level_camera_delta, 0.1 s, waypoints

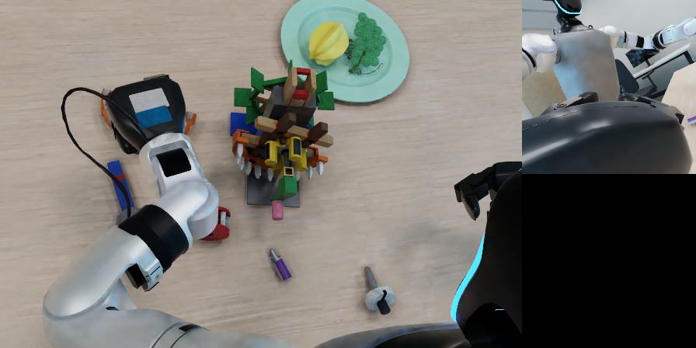R 393 545 217, -76 -30 -58, -64 52 56, 22, tips -33 71 132, -34 98 125, -59 42 53. L -24 609 343, 12 95 28, -16 -26 95, 20, tips 24 70 118, 25 99 120, 54 44 49. Camera 728, 17 89 42, 98 -19 0

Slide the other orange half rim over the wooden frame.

R500501500499499500505t500501500i500500500 L491509506498488489497t500500500i500501500
